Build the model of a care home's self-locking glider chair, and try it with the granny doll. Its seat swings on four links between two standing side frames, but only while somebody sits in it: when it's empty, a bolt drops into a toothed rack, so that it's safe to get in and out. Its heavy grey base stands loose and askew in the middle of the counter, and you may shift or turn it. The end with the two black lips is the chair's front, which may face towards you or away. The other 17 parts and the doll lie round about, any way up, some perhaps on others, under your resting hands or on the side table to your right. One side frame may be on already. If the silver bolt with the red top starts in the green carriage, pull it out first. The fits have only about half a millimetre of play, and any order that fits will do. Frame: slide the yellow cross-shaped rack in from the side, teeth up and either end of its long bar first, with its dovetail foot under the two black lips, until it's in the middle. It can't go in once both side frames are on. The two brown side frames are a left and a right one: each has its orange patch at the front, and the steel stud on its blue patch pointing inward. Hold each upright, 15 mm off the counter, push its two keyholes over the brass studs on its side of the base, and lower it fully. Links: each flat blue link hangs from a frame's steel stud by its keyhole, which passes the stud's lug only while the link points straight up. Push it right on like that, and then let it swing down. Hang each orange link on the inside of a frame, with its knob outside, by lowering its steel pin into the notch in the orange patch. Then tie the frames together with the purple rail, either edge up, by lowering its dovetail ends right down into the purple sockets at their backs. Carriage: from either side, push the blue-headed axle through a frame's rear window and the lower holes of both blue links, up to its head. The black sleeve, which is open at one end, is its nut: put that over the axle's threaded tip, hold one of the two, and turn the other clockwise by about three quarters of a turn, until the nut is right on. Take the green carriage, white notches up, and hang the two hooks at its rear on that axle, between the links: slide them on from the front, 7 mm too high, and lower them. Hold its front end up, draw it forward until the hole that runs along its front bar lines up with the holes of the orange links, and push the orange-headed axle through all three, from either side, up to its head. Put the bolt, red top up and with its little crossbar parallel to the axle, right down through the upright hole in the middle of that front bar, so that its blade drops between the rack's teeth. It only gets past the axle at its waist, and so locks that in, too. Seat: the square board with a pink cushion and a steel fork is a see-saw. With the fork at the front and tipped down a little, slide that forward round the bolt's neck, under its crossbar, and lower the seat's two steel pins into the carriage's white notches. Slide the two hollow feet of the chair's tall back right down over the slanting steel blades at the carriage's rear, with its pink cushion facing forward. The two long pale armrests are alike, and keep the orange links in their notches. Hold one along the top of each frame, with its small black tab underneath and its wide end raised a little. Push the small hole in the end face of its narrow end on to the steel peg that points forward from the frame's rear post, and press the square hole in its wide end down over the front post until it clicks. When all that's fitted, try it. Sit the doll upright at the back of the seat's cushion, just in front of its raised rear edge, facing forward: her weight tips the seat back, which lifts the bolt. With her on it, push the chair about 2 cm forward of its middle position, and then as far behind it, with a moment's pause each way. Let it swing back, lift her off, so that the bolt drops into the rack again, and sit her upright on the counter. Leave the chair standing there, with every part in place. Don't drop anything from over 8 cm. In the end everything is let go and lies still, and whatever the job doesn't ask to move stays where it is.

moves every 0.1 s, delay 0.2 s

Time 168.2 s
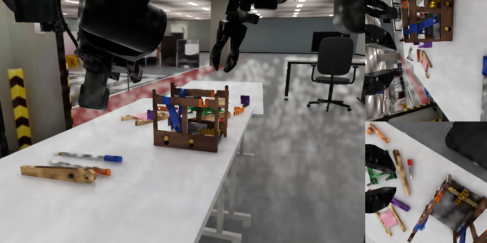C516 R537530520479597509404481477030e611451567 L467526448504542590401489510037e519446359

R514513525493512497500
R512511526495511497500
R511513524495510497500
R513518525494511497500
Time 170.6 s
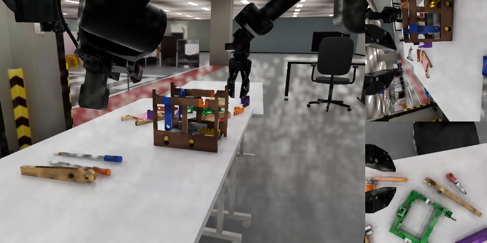C516 R561563566492597477415505552030e630444569 L467526448504542590401489510037e519446359

R505506504499502499500
R505504502
R503503499
R502502499
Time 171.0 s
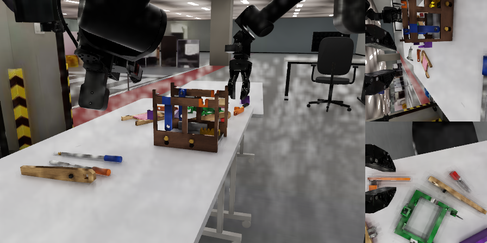C516 R562565568491597476416506554030e629445569 L467526448504542590401489510037e519446359

R502502499
R503502499
R503502499
R502502499
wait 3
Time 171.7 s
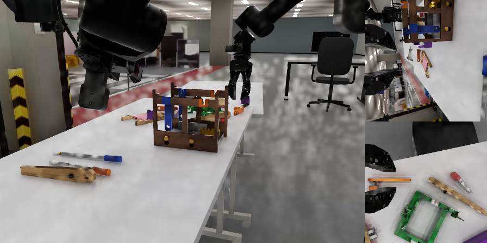C516 R562565568492597476416506554030e629445569 L467526448504542590401489510037e519446359

hold
R499514498
R498528495499500499500
R500528493
R500520496
R499515497
R499514496
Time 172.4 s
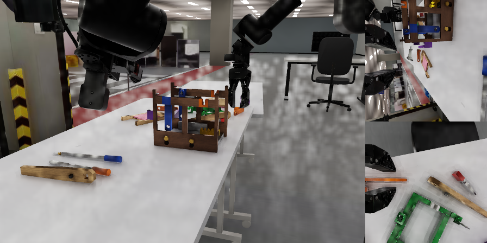C516 R562575566493597475416507554030e625450568 L467526448504542590401489510037e519446359

R500508498500501500471
R501503500500501500471
R500500501500500500480
R501500501500500500495
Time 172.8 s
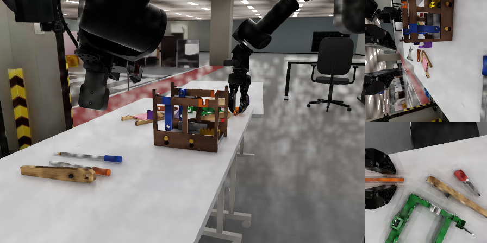C516 R561579565492597475416507554014e623453567 L467526448504542590401489510037e519446359

R501500501500500500495
R501500500500500500495
R500493500
R500487500
R498473500
R496463500
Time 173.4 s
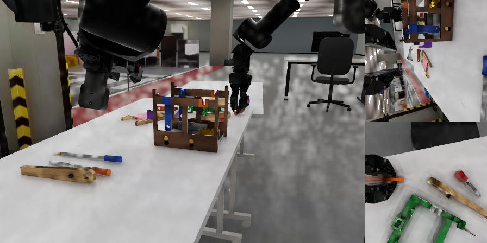C516 R562578565493597475416508554006e624452568 L467526448504542590401489510037e519446359

R494474501
R495491500
R498498499
R498498499
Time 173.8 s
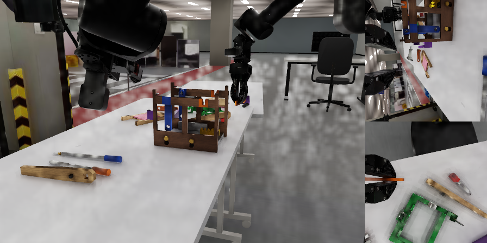C516 R562568565493597475416508554006e628447568 L467526448504542590401489510037e519446359

R498498499
R498499500
R498499501
R498499501
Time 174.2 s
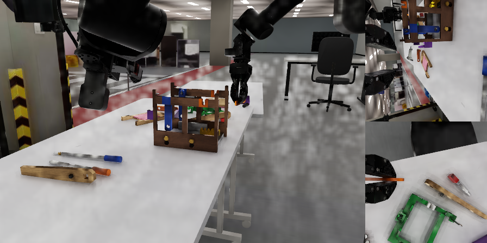C516 R562568565493597475416508554006e628446568 L467526448504542590401489510037e519446359

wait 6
R497490489501495501495 L508495490501501498500
R495480478502490501495 L515490480502502496500
R492474471501488501495 L517488475502502495500
R494483481500493501495 L511492486502502497500
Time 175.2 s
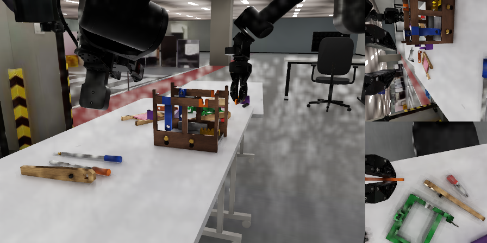C516 R561566563494597476414507550006e628445569 L469525445506541591401490511037e520445357

R494484483501493502495 L511491487502502497500
R496479479502490501495 L515488482502502496500
R493474471501487502495 L516487476502502495500
R495484482501492501495 L511492486502502497500
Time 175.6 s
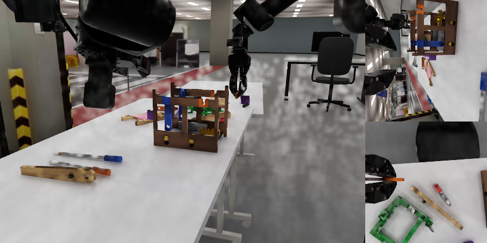C516 R559558554496597477408505539006e630443569 L475521437511538592401495514037e522443350

R495485483501493501495 L503498496
R494479478502490501495
R492474472502488502495
R495484482501493502495
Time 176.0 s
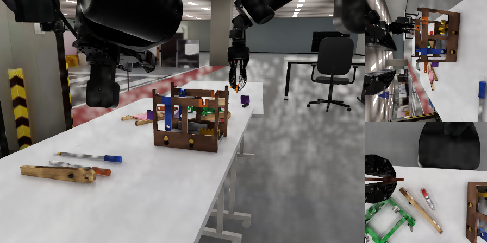C516 R557550546497598479403503525006e631441569 L478518432514536592401498515037e525441346

R496484482501493501495
R496479479502490501495
R491475472501487502495
R495485482501492501495
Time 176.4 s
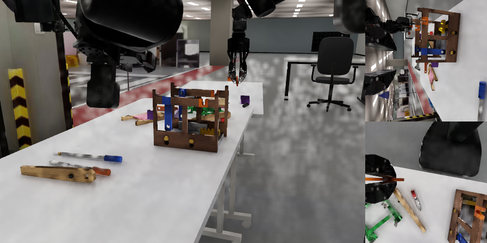C516 R555542538499598482401501513006e630441569 L479519432514536592401498515037e525441346

R494486481501492501495
R494482475502489501495
R492480471501488502495
R493484470502487502495
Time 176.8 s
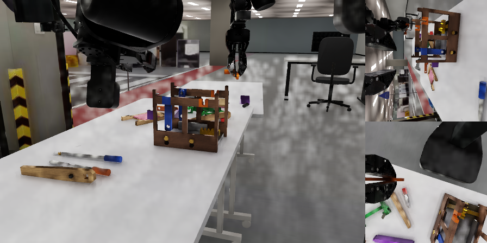C516 R553535530500599484400500498006e627442569 L479519432514536592401498515037e525441346

R492486468503485502495
R494489472501488501495
R493492472501488501495e482517497
R492494469502485502495e476522495
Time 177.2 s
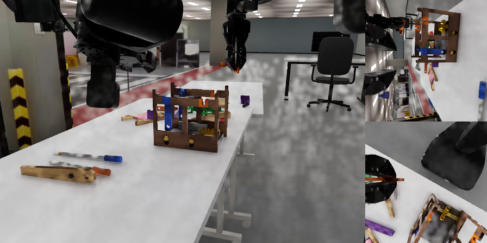C516 R550528518501599487402498479006e620445569 L479519432514536592401498515037e525441346

R496497471500488501495
R496499472501488501495
R493499467503485501495
R496500472501488501495
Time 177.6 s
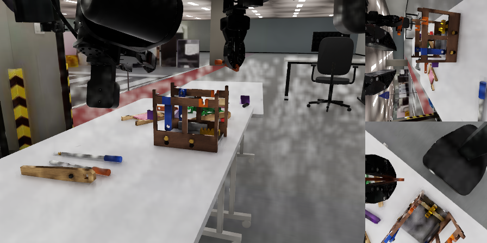C516 R546526507501600490407497462006e611451567 L479519432514536592401498515037e525441346

R495501474501489501495
R493501470503486501495
R496501473502488500495
R496501475501488501495
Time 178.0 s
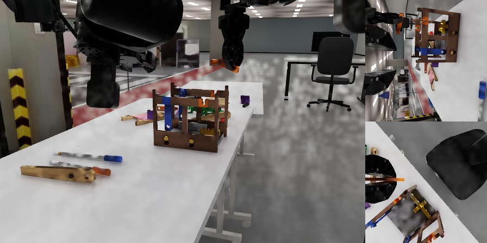C516 R543526496500600494416497446006e600456564 L479519432514536592401498515037e525441346

R493501470502485501495
R495501475502489500495
R495501475502489501495
R493501470503485501495e466495482
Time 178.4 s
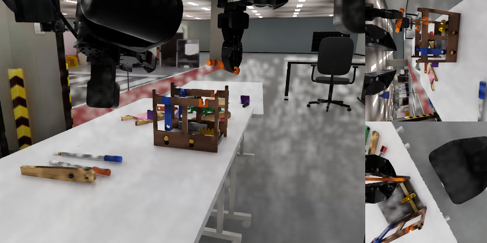C516 R541525484500600496428497431006e588460558 L479519432514536592401498515037e525441346

R495501475502488501495e471490485
R494502478502489501495
R494504471503486501495
R496503476502489501495
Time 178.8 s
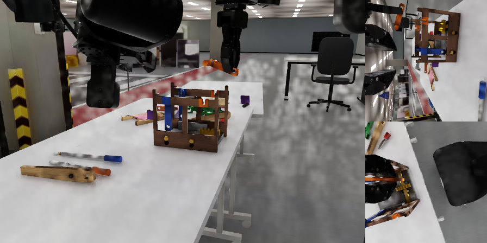C516 R538525474498600499441498420006e577459551 L479519432514536592401498515037e525441346

R495509477502489501495e477492481
R493515473503487501495e473491475
R495513476503488500495
R497519484502491500495
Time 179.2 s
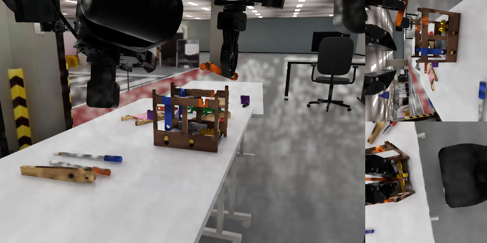C516 R535528463496600502456500410006e568458543 L479519432514536592401498515037e525441346

R497523488502494500495
R500523490502495500495
R501515492500496500495
R503513497e496498496
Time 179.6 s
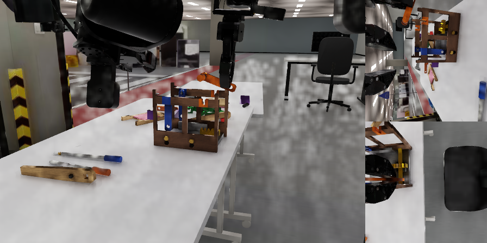C516 R533535456494600504467502406006e561458535 L479519432514536592401498515037e525441346

R502514500e497498497
R502513502
R502511501
R502509499
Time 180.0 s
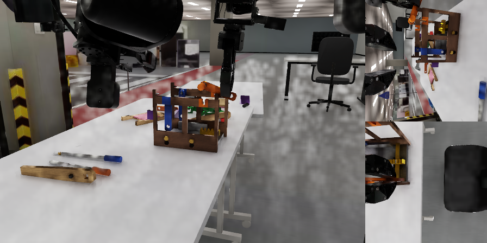C516 R533540454494600504469502405006e560458533 L479519432514536592401498515037e525441346

R503509499
R502510500
R503510500
R503507500
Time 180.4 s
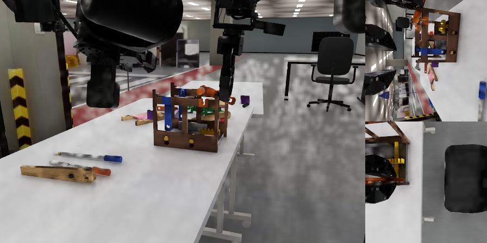C516 R533543454493600504469502405006e560459532 L479519432514536592401498515037e525441346

R503504499
R502502499
R502502499
R502502500
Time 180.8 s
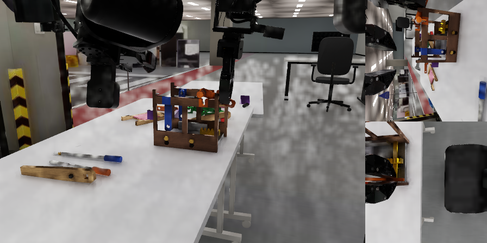C516 R533545454494600504469502405006e560460532 L479519432514536592401498515037e525441346

R503502500
R502502500
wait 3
R501502500
R502503500499500502495
R501503500
R502503500
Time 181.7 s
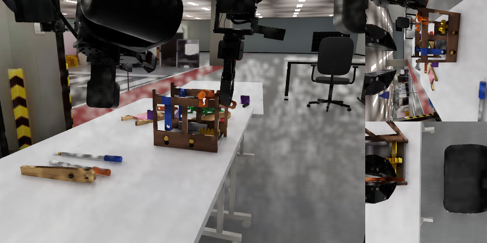C516 R533546454493600504469501405006e561460532 L479519432514536592401498515037e525441346

R500505500
R500507500
R500506500
R500506500
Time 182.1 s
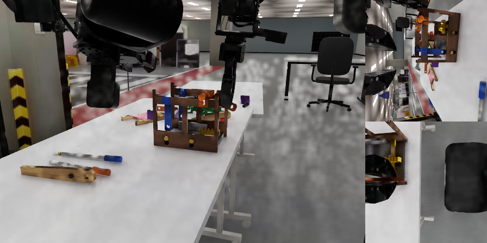C516 R534547454492600503470500405006e561461533 L479519432514536592401498515037e525441346

R499507500
R500507500
R500507499
R500508499
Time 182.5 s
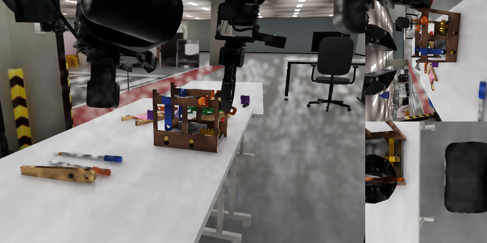C516 R534550454492600503469500405006e561462532 L479519432514536592401498515037e525441346

R500506500
R500502500
hold
hold
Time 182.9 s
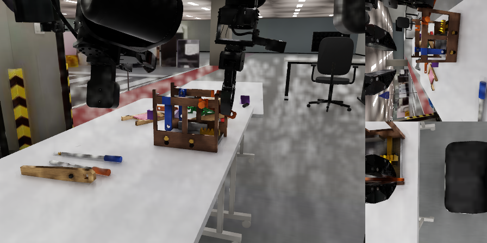C516 R534552454492600503469500405006e561463532 L479519432514536592401498515037e525441346

hold
R500501500501501499521
R500501500501501499521
R500500500500500500518
R500499501500500500507
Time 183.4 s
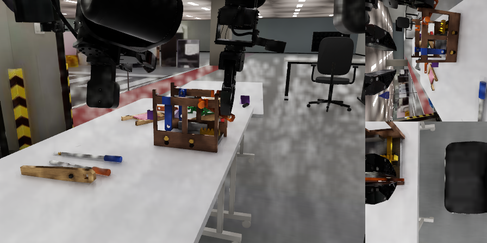C516 R534552454493600504469501405014e561463531 L479519432514536592401498515037e525441346

hold
hold
hold
hold
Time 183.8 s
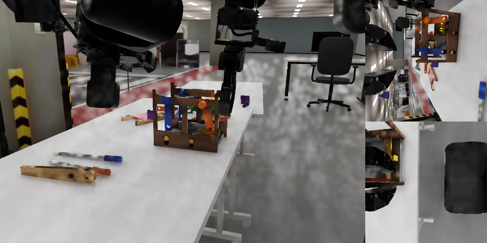C516 R534553454493600504469501405025e561463531 L479519432514536592401498515037e525441346

R501487499
R502474499
R501464498499504503500
R503461499498509505500
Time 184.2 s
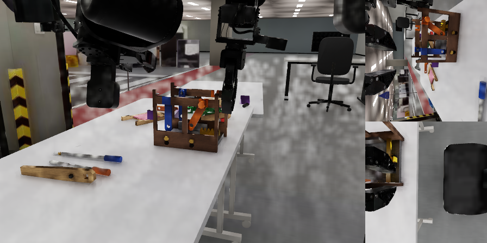C516 R535550454494600504469502405026e561463532 L479519432514536592401498515037e525441346

R507468498498513507500
R508476499498516508500
R512482500497516507505
R512486502497516507505
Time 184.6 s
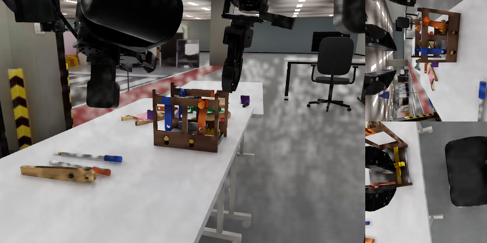C516 R535536455486599504454497411026e562461534 L479519432514536592401498515037e525441346

R509488505496516507500
R507490507495516506500e492489496
R502494513495516506500e493484500
R496493518495516507500
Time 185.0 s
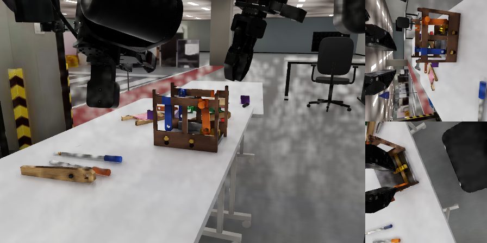C516 R538529456476597504434487426030e563463534 L479519432514536592401498515037e525441346

R493498523493516506500
R490501525492516506500
R489503527492516506500e522508522
R489504528491516506500
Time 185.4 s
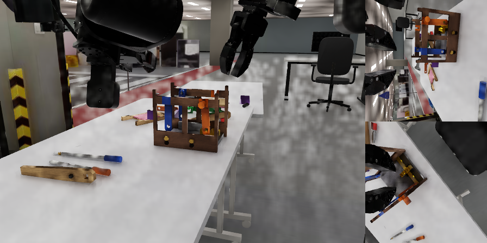C516 R535527464467594501420473446030e564460538 L479519432514536592401498515037e525441346

R488504529491517505500
R487502528491517505500
R486501527491516506500
R487502528491516506500e546526515
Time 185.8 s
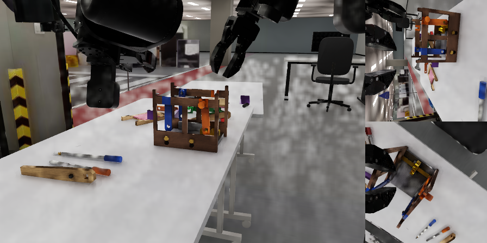C516 R530528476458591499413460470030e576465547 L479519432514536592401498515037e525441346

R488503528490517506500e548528511
R488506530490518505500
R486504530491517506500
R485503531491517506500
